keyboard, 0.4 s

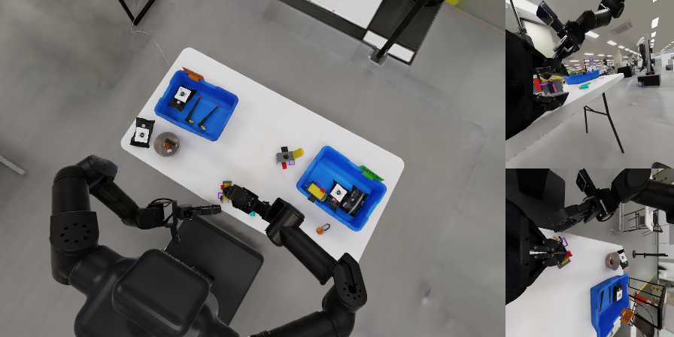R -111 1060 94, -62 70 36, 49 -1 87, 0. L -149 1099 21, 98 17 9, -19 96 19, 42. Camera 1152, 0 98 17, 100 0 0

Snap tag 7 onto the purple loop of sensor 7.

-
